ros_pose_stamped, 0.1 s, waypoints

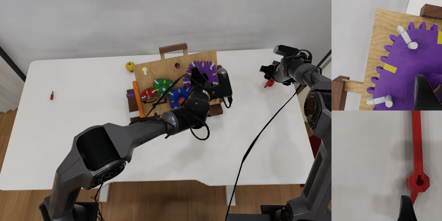R 513 -389 82, 38 -15 -91, -39 -92 -1, 42. L 425 -87 218, 81 -15 -56, -58 -30 -76, 28. Camera 14 -10 873, 41 6 -91, 2 -100 -6
right_pose: {position: {x: 0.5130, y: -0.3890, z: 0.0822}, orientation: {x: 0.958, y: -0.195, z: 0.205, w: 0.039}}
right_gripper: {position: 0.0422}
left_pose: {position: {x: 0.4249, y: -0.0874, z: 0.2176}, orientation: {x: -0.692, y: 0.549, z: -0.415, w: 0.218}}
left_gripper: {position: 0.0283}

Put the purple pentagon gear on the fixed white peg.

right_pose: {position: {x: 0.5130, y: -0.3893, z: 0.0825}, orientation: {x: 0.959, y: -0.190, z: 0.208, w: 0.041}}
right_gripper: {position: 0.0418}
left_pose: {position: {x: 0.4254, y: -0.0870, z: 0.2125}, orientation: {x: -0.695, y: 0.548, z: -0.410, w: 0.220}}
left_gripper: {position: 0.0000}
